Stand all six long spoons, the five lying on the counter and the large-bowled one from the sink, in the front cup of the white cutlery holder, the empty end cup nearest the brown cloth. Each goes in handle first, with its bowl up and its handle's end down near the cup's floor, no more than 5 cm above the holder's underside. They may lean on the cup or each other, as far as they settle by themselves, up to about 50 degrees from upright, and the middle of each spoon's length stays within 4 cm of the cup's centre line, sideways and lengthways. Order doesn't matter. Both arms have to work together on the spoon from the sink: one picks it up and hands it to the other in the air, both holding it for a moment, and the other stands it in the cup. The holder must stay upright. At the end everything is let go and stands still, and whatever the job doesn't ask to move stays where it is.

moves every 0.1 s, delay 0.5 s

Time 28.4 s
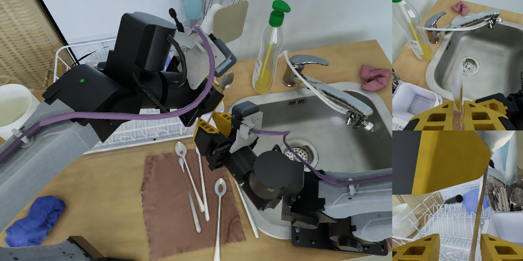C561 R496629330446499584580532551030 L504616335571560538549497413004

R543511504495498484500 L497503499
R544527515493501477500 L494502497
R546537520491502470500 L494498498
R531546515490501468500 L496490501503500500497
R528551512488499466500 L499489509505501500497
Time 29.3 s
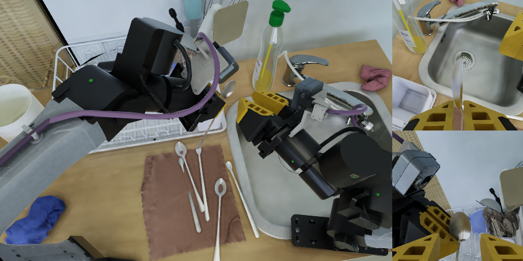C561 R516609329439486578570536562031 L504620333569564533548493413004

R528549499479489472500 L505487531507502500497
R537544503478492473500 L507487534507502500497
R534542500475488474500 L509488540507503500497
R528545494472482476500 L511487542507503499497
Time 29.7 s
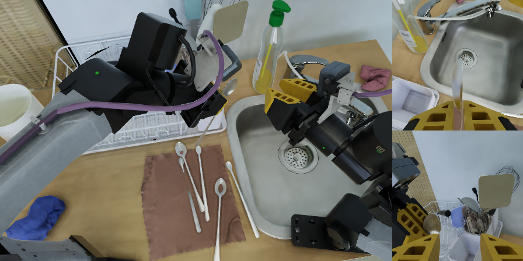C561 R528608334439496579577521561031 L505621336568566533547495412004

R519544490473485484500 L509486533506503498497
R521542486473486486500 L510491532506504497497
R522538481474486486500 L511496533507505497497
R520531483476492490500 L510509527507504497497
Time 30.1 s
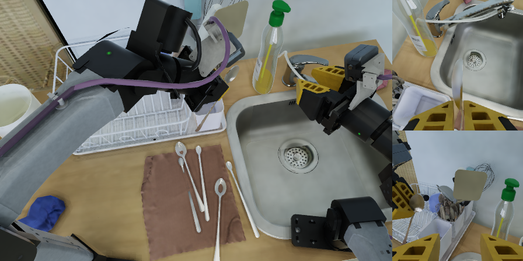C561 R540608337439511579579500561031 L506622345566567534546499411004

R509535480475495496500 L508521518506503496497
R497535473476498502500 L507523510506503495497
R495527474478501504500 L504526506506502495497
R497524478478503505500 L503523505507502494497
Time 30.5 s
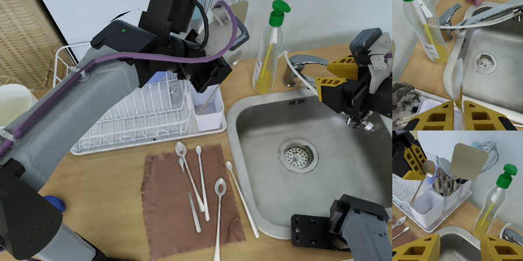C561 R548610340435533569569487571031 L509623355565567535545503411004

R498523480478503505500 L502516505508502493497
R498522482478504506500 L502510505509502492497
R498520483480504505500 L500508504508501493497
R498517484483503505500 L499506503507501494497
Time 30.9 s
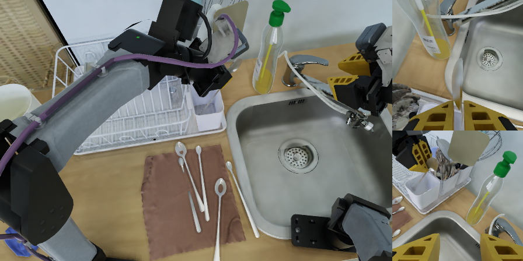C561 R553613341435542563562482576031 L509635358564570533544503410004

R497513486485503505500 L498511503505500496497
R496511488487502505500 L499511504503500497519
R496508490490501504500 L497511504502500499519
R496505492492500504500 L496508504501499500514
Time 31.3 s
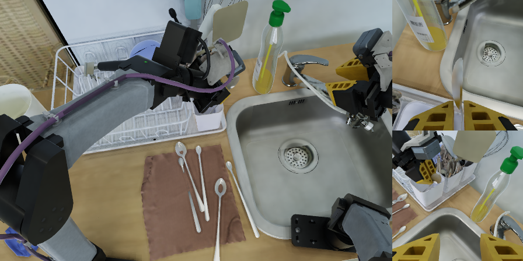C561 R553615339434544561562485577031 L509646357565568534543504410004

R496503494495500503500 L499500507503499498500
R497501497497500502500 L500499508503499498500
R498499499 L500499508503499498500
R499499500 L498495493499494499500
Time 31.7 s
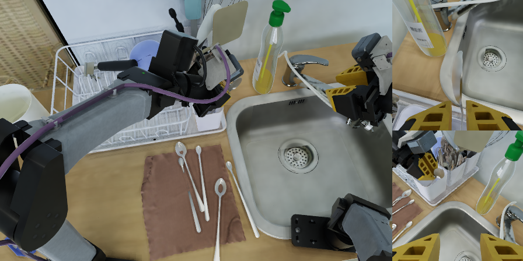C561 R553618337436549559564492577031 L508649356568565535542505409021

L497493476495490500500
L496492475495490501500
L502489469494487500500
L505495466491482500500
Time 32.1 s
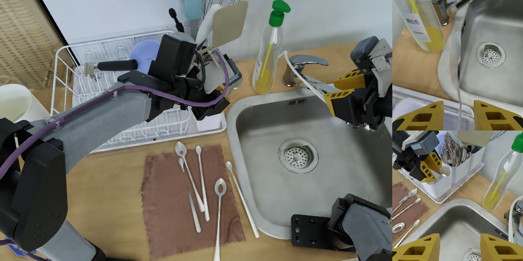C561 R552619336435550557564498577031 L508649356568565535542505409022

L502502471490484501500
L501508472488482502500
L499510473487478502500
L498515469485475503500
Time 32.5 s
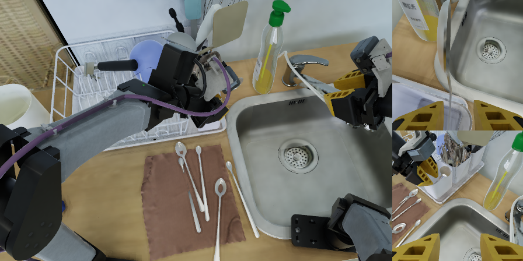C561 R552619336435550556565498576030 L507651352564567537548503412022

L500517465484474503500
L498516469484473503500
L496517472484471504500
L495520473483471505500
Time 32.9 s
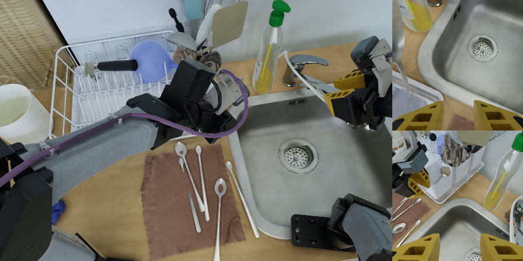C561 R552618336435550556565498576030 L510654343558572539558497419022

L495523474482471506500
L495524476481471507500
L497520479482471507500
L500513481484471506500
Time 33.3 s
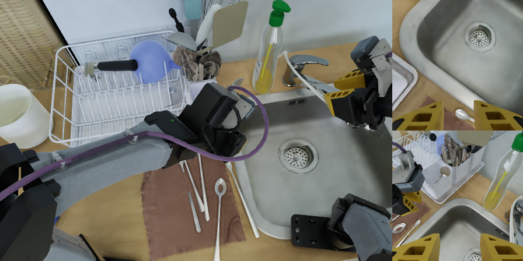C561 R552618336435550556565498576030 L513660333548579539573488433022

L501511480485472505500
L499511480484472506500
L498511480484472507500
L498510481484473508500
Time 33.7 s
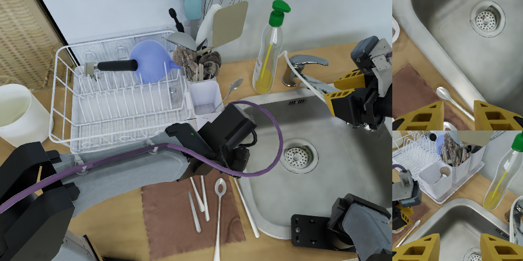C561 R552618336435550556565498576030 L513669324533589533589483457022

L497509480484474508500
L495505483487480507500
L494505483487482507500
L495504483487483506500
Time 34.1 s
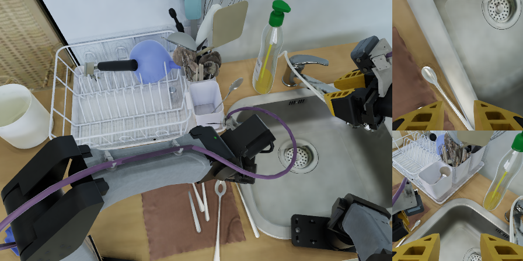C561 R552618336435550556565498576030 L515674319524593527596481479022

L497504483487484506500
L496502484490488505500
L495502485490489506500
L495503485489489506500
